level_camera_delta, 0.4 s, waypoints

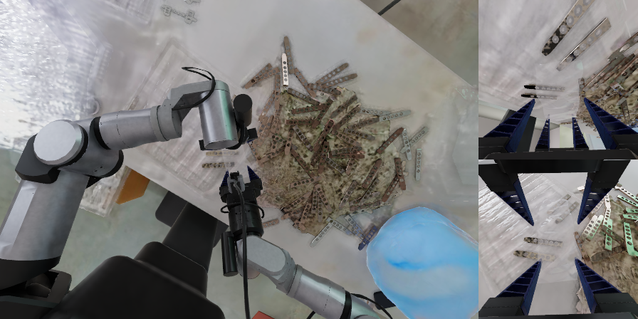R -1 682 -157, -14 77 63, 98 0 22, 68. L -24 677 -71, 6 96 -26, 98 0 22, 103. Camera 756, 0 98 -18, 100 0 0

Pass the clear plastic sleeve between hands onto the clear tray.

R500500500500500500459 L500507498500499500459
